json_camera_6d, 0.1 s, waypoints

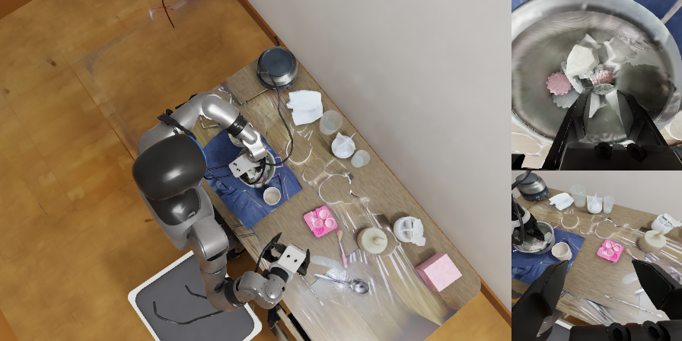R 102 200 956, 41 -57 71, 85 52 -8, 82. L -2 -27 1180, -3 17 98, -51 -85 13, 34. Camera 1182, 0 -21 -98
{"right": {"position": [0.102, 0.200, 0.956], "rotation": [0.325, -0.639, -0.697, 0.853, 0.517, -0.076], "gripper": 0.082}, "left": {"position": [-0.002, -0.027, 1.180], "rotation": [-0.858, 0.500, -0.115, -0.512, -0.849, 0.133], "gripper": 0.034}}

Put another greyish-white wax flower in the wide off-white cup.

{"right": {"position": [0.102, 0.200, 0.956], "rotation": [0.324, -0.640, -0.697, 0.853, 0.516, -0.078], "gripper": 0.082}, "left": {"position": [-0.003, -0.026, 1.190], "rotation": [-0.861, 0.494, -0.119, -0.507, -0.852, 0.130], "gripper": 0.033}}
